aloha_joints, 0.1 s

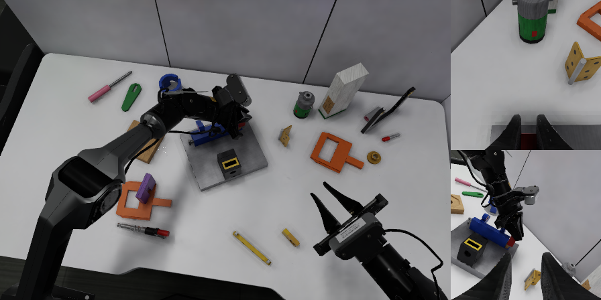R joints -10 66 -24 -77 -54 28, 292 -193 266, 73 65 -20, 67 -63 40, 22. L joints -25 140 -115 -43 36 65, 525 -27 87, 36 -61 -71, -86 -51 0, 11. Camera 101 -46 870, 38 6 -92, 16 -99 0
[-0.439, 2.442, -1.999, -0.754, 0.628, 1.126, 0.11, -0.177, 1.148, -0.416, -1.336, -0.936, 0.482, 0.22]

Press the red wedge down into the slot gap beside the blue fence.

[-0.440, 2.466, -1.992, -0.774, 0.610, 1.150, 0.00, -0.177, 1.148, -0.416, -1.336, -0.936, 0.482, 0.22]
